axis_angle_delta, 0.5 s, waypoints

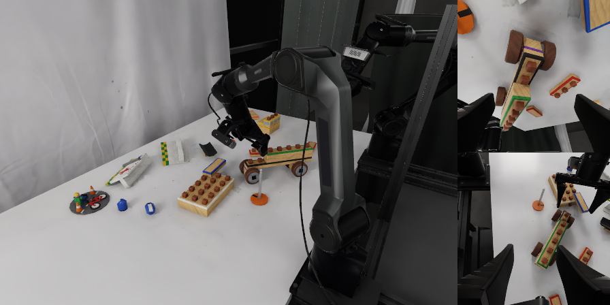R 142 -96 262, 20 68 -70, 98 -18 11, 49. L 322 49 124, -8 -48 -87, 94 -33 10, 98. Camera -47 715 497, 50 -73 -47, -83 -56 0

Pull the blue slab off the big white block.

right position: 0.0 0.0 0.0; rotation: -0.07 0.19 -0.98 0.1; gripper: 4.9
left position: 5.6 13.6 -3.7; rotation: -0.03 0.20 0.98 25.9; gripper: 10.0
